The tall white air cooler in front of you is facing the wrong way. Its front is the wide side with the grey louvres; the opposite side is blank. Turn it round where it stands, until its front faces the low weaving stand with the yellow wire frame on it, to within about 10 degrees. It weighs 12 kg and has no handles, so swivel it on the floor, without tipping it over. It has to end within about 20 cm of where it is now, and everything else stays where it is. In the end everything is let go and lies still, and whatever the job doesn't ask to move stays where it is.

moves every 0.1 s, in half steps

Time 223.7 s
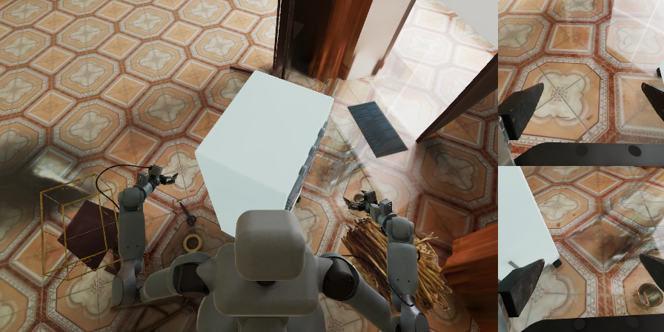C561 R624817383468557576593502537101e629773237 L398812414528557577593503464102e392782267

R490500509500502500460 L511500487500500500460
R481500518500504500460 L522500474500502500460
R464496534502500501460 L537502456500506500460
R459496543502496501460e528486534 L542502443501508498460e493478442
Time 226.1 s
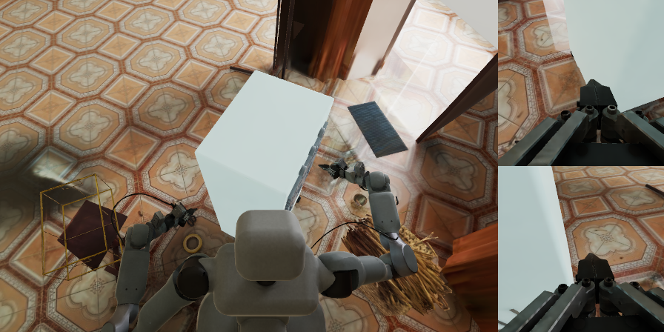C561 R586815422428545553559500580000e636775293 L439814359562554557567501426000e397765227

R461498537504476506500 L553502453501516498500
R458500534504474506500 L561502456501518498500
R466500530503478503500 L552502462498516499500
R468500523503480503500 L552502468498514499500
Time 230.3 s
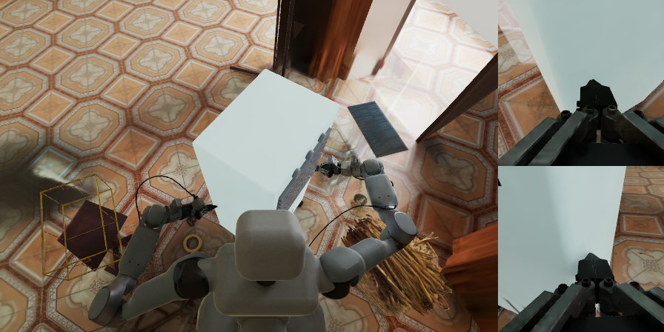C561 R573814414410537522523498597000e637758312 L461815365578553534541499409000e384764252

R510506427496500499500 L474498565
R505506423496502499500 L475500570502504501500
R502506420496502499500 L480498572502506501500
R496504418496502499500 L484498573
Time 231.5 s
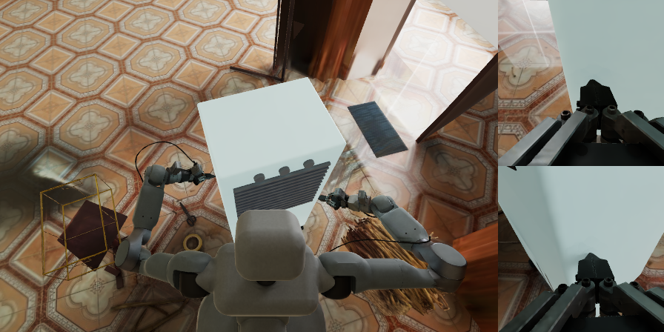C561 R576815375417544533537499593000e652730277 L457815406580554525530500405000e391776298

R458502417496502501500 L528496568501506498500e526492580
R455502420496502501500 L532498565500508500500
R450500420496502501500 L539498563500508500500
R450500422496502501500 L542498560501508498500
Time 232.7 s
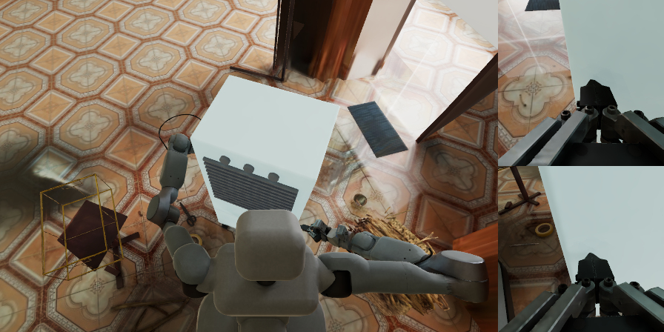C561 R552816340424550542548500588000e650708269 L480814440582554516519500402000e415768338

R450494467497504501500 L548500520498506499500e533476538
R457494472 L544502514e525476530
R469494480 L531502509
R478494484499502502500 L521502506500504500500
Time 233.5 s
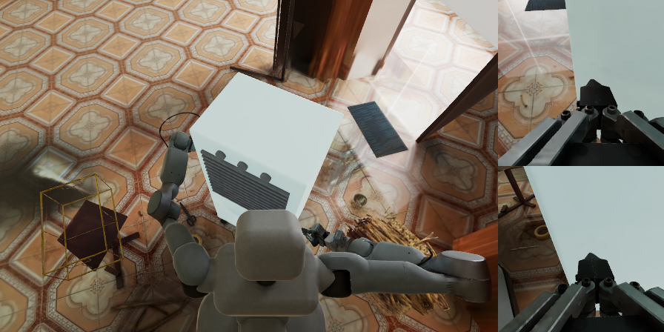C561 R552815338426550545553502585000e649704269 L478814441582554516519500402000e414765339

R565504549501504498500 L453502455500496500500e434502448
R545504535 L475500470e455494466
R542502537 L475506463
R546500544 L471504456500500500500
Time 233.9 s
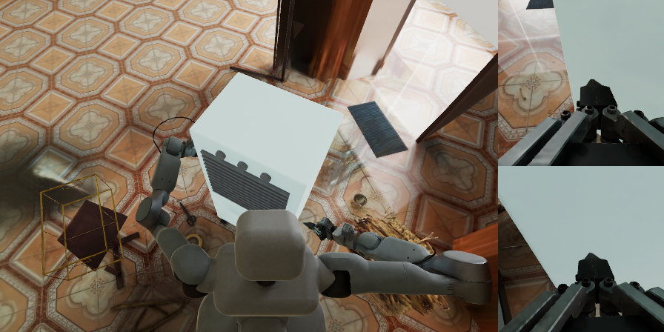C561 R562815345427551546554502584000e649704268 L470814434582554518521500402000e405765331

R560500558 L450506450
R541502540 L471500464
R540502542503498499500 L477500464501500498500
R544502548 L470500455
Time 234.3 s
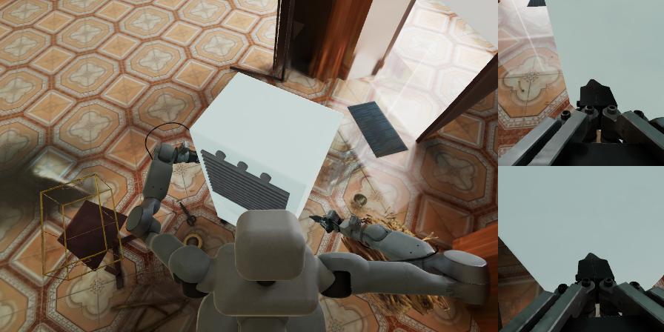C561 R570815354426550545553502585000e649707268 L462814426582554519523500403000e397765323

R558502564 L453504447500496500500e448482443
R541502545 L475500463e463480461
R539500546502498501500 L477506458
R541500551502496501500 L476504449500500500500
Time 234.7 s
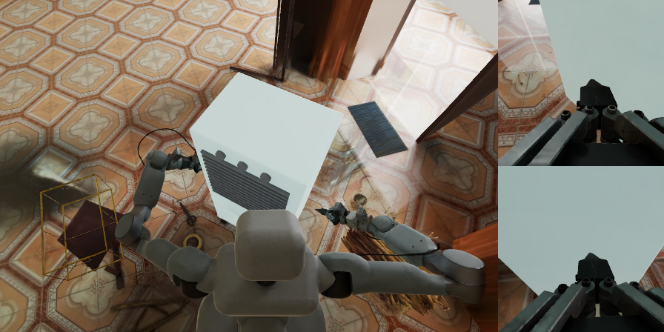C561 R578816362425550544551501586000e651712270 L455814418582554521525500403000e390762314

R554500567503496499500 L457506442
R538500548 L476502459
R537498552502498501500 L483502458498498499500
R537500556502496501500 L479500448
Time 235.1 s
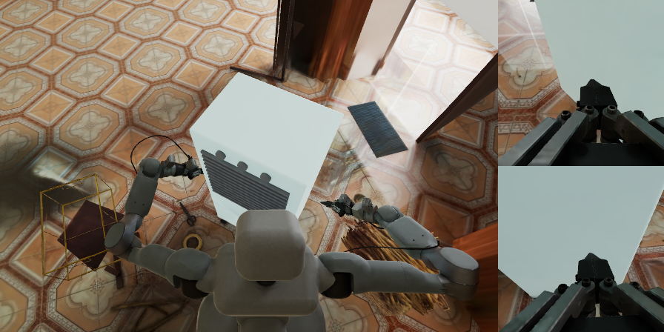C561 R585816372424550541548501588000e652720272 L449814410581554523527500404000e384759304

R546498572504496501500 L465504438500498500500
R535500551 L483502458
R531500556502498501500 L487504453500498500500
R529500562502492501500 L489500443
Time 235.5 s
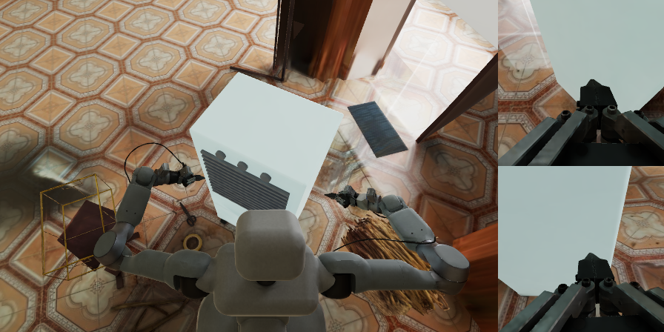C561 R590816382422549538544501590000e652731277 L443815400581553525530500405000e379754294

R531496579504492501500 L480504431500498500500
R526498556 L494502453
R513498558504494501500e484572537 L504504448498500499500
R502502565502486501500e472592558 L514500439500498500500
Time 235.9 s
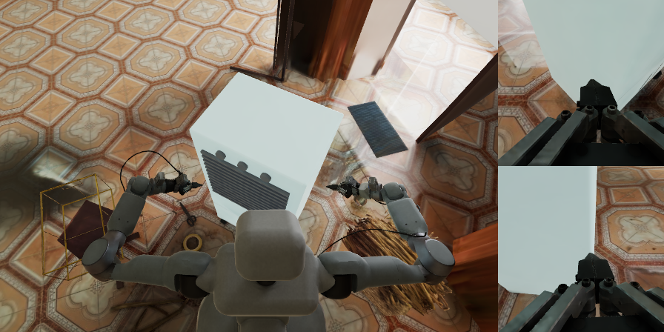C561 R593817393419549533538500593000e649745286 L441814391580553528532501405000e375745285

R500496570502490505500 L511504436499498502500
R489494566505490504500 L533506438498500499500
R472498558503486503500 L548506445499498497500
R467498543503486503500 L545504453
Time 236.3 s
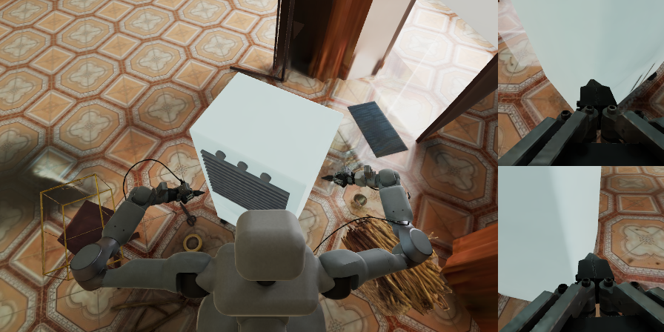C561 R588817404415546525528499596000e643758299 L446815381579553530535501406000e373736278

R473498526501488503500 L544502467
R473500516501490503500 L541500481
R468500512501490503500 L540500485
R474502507501490503500 L531504486
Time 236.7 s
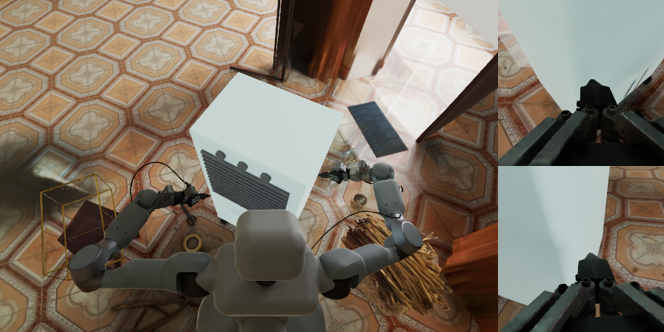C561 R583816407413545519520499598000e639761307 L452815378580553530535500406000e373734277

R480500508501492503500e490494526 L526502488
R485502505e496488522 L521502490498500499500
R489502502500494500500 L519502494
R489502496500492500500 L518502498
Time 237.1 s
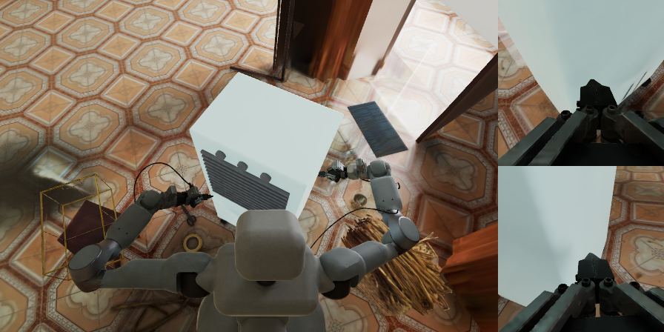C561 R579816408411544515516498599000e638760311 L455815377579553530535500406000e373734278

R484500496501492503500 L520502499
R485502495501492503500 L521500501
R490502498e497492514 L515498501
R496500501e501490509 L508496501
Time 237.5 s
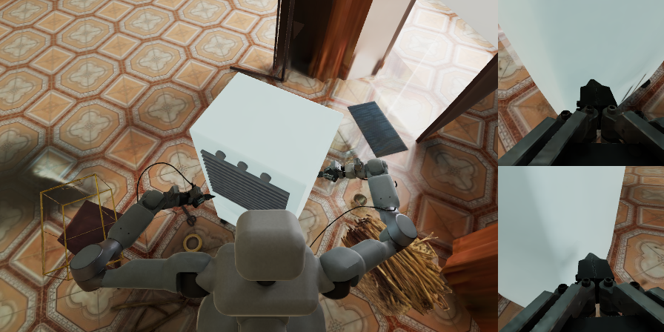C561 R577816407410543511511498599000e636760313 L458816377579553529535499406000e373735278

L506496500
L506496500
L506496500
L506496500
L506496500
L504496501
L504496501
R492500499 L504498501
R482500498 L504498499
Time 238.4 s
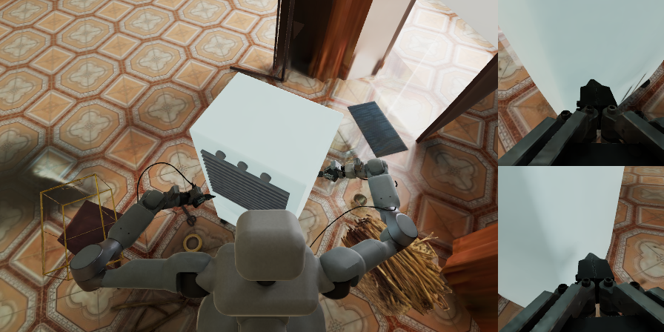C561 R576816407410543512512498599000e637759313 L458815377579553529535499406000e373735278

R477500492 L504498499
R479502488 L504498499
R485504488 L506498502
R488504485e510482495 L505498504
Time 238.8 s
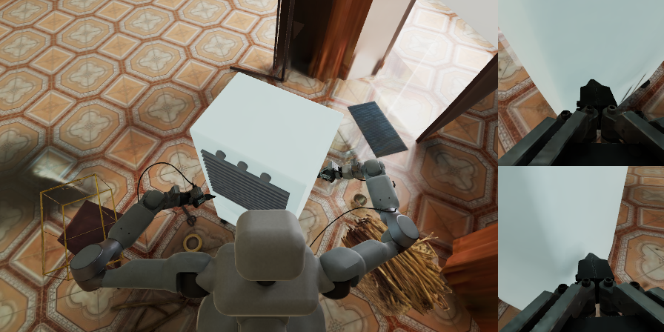C561 R573816406410543512512498599000e638759311 L458815377579553529535499406000e373736278

R494502483e514478492 L504498508
R500500483499500497500 L500498513
R498498482 L498498518
R497500478498502499500 L494498523503502499500
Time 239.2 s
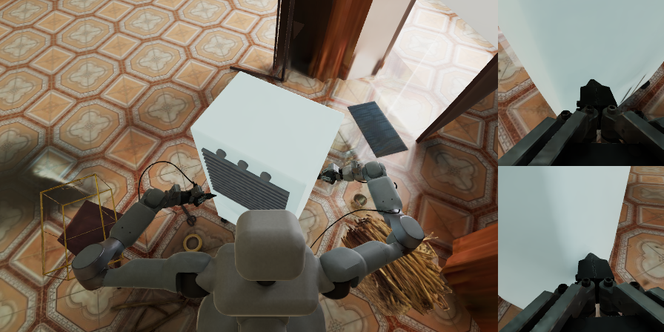C561 R574816404411544513514498599000e640755308 L459815379580553528534499406000e373738280

R497502467498504499500 L491498531
R497502461499504497500 L489498536502502501500
R494502451497504497500 L490498545
R493502449496504499500 L489498549500502500500
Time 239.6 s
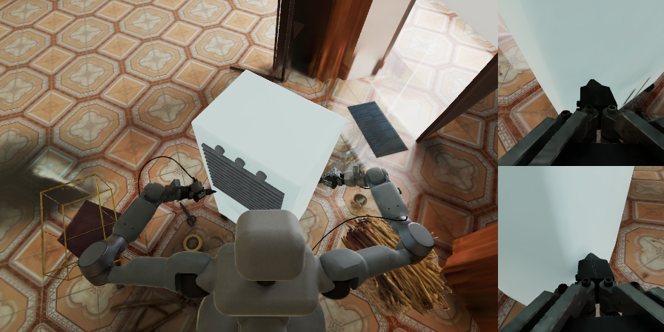C561 R575816398413546519520498598000e645751300 L459815385581553526531499405000e375745284

R490502439496504499500 L490496556500504500500
R488504434496506499500 L491498560502504501500
R482504425497508497500 L496496571503504499500
R478504420497508497500 L499496574503504499500
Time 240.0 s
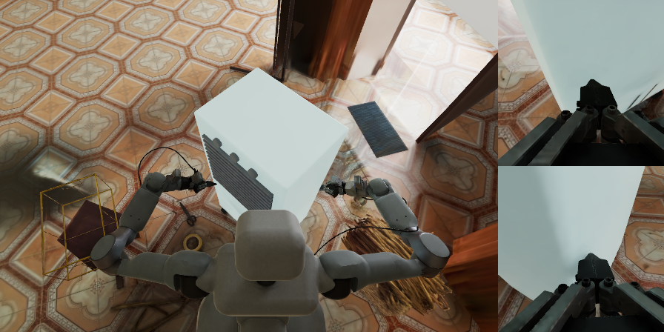C561 R576816388416548526528497596000e650742288 L459815396582553522526500404000e379754293

R471502415494506498500 L502496575502504501500
R467504416494506498500 L506498572500504500500
R464504417494508498500 L511498570500504500500
R463502421496508501500 L513498564500504500500
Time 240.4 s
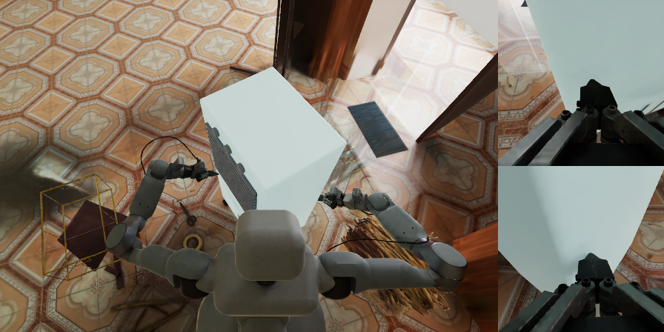C561 R574817375420551533537498593000e652730277 L461815409583553519523501403000e385761306

R467500443 L508500541
R468500452496502501500 L507500532501502498500
R473500458496504499500 L508504531498504499500
R475500457496504499500 L512504532
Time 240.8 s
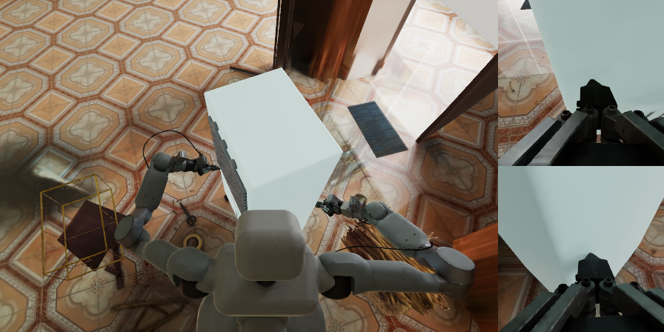C561 R570816368423552536541499591000e652723273 L463814416583552518520501402000e390763314

R477502468 L508502520
R478502473 L506502513500502500500
R480500473497500501500 L506504513
R482500474 L510504514
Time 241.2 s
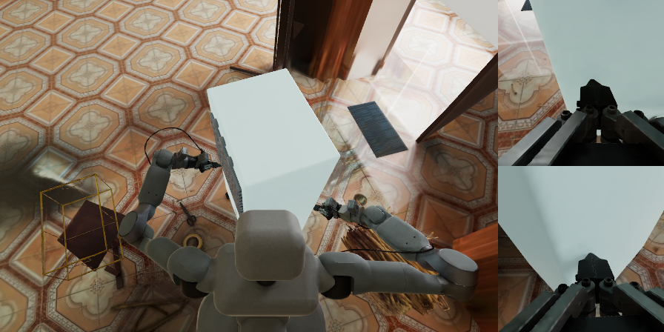C561 R569817365423553536543499591000e652720271 L464814420584552517520501402000e393764318

R482500474497500501500 L509504512500502500500
R483500481 L504504506e505488517
R482500479499500502500 L506504506498502499500e504486518
R482500479 L505504508
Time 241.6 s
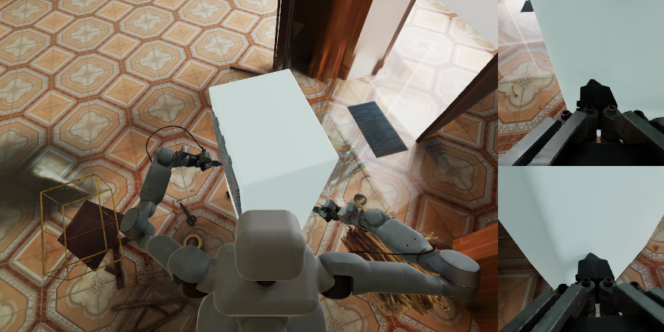C561 R568817363424553538544499590000e652719270 L466814422584552516518501402000e394762321

R480500478497500501500 L507504509499502502500
R483500483 L505504504
R486500486 L503504499
R489500490 L503504497
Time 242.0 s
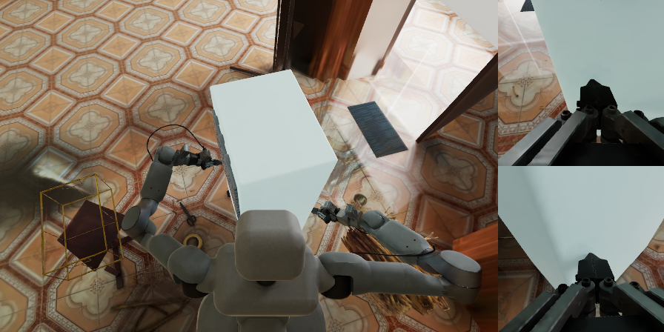C561 R567817361425553538545499589000e651717270 L466814423584552516518501402000e395762322

R489500490 L503504497
R489500490 L503504497
R489500490 L503504497
R489500490 L503504497
R490500492
R492500493
R492500493
R503492497 L489494496
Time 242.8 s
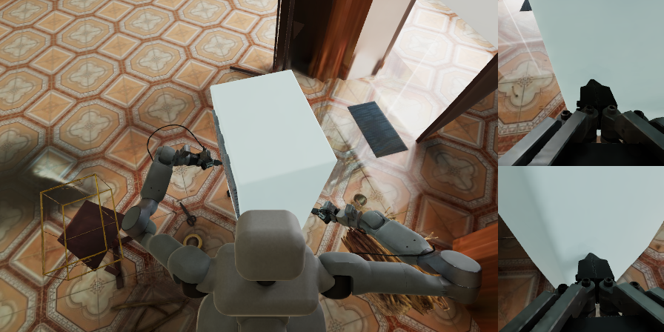C561 R566817361424553538545500589000e651717269 L466814422584552516518501402000e394762322

R515484499500500500500 L477486494498498499500
R540466508500506500540 L451468495500492500540
R560454516500510500540 L430454494500488500540
R572446520503512499540 L424444492502486501540
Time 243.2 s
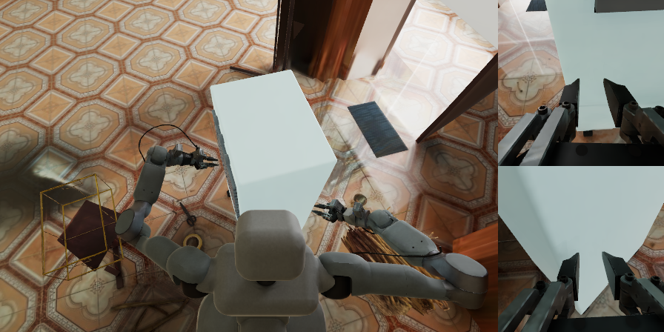C561 R574810361425553540548501588033e650711265 L457808421583552519523500403033e390759317

R575442521503514497540 L425442490500486500540
R570438519501514498540 L431438492500486500540
R564436517501514498540 L434436493501486503540
R548448513503512499535e480454478 L453446496501488503534e474464467
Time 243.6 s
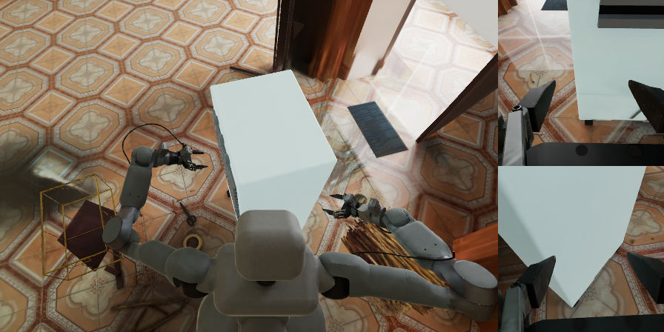C561 R587798364430553548557501582085e647702259 L445796419581552527532500405085e384753309

R535460509503508499522e484462486 L467454498502492501521
R515484501501504498511 L482480498502496501510
R506494502 L487494500
L493498502
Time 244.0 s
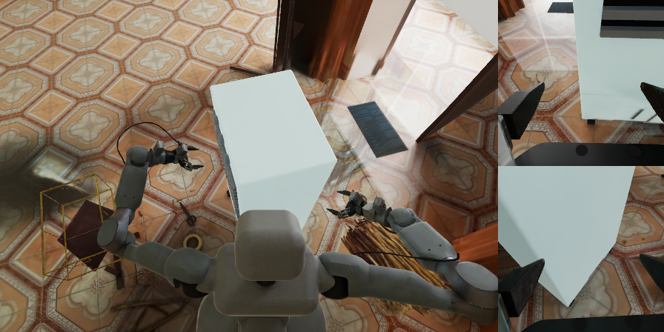C561 R589794365431553550559500581101e645697257 L443792419580552529534501406100e382750307

L493500502
L493498502
L493498502
L493500502
L493498502
L493498502
L493498502
L493498502
L493500502
L494500500
L494500500
L494500500
L496500501
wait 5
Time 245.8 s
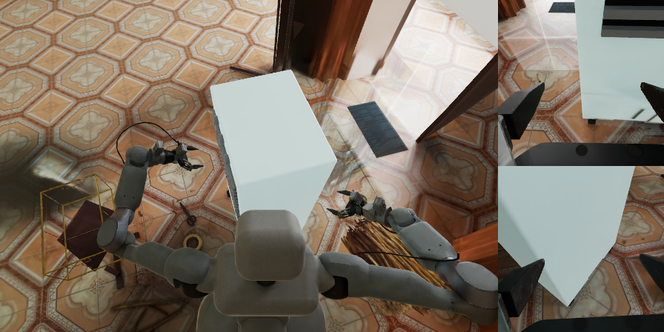C561 R590794365432553550559500581101e645697257 L442792419580552530534501406100e382750307

hold
hold
hold
hold
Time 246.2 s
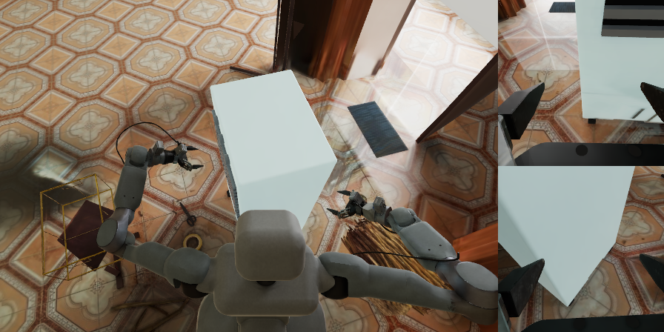C561 R590794365432553550559500581101e645697257 L442792419580552530534501406100e382750307

hold
hold
hold
hold
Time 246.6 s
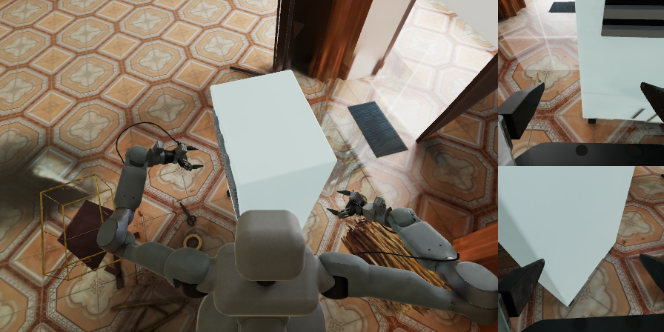C561 R590794365432553550559500581101e645697257 L442792419580552530534501406100e382750307

hold
hold
hold
hold
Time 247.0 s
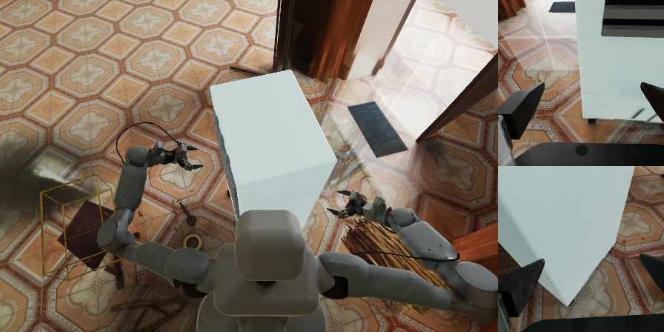C561 R590794365432553550559500581101e645697257 L442792419580552530534501406100e382750307

done
